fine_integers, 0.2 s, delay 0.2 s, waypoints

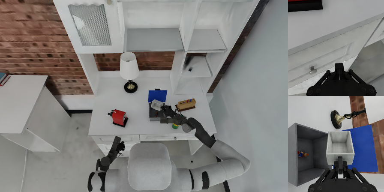R 507 -140 165, 76 55 -35, 46 -8 88, 9. L 323 174 -58, 74 -35 -58, -43 -90 0, 0. Camera -96 25 1195, 57 -2 -82, -2 -100 1
50721,-14031,16528,14021,18689,15408,887,32272,17372,-5770,25596,-5772,13308,0

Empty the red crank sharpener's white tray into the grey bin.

49809,-11641,15848,20169,16458,17773,0,32238,17343,-5792,25595,-5786,13277,0
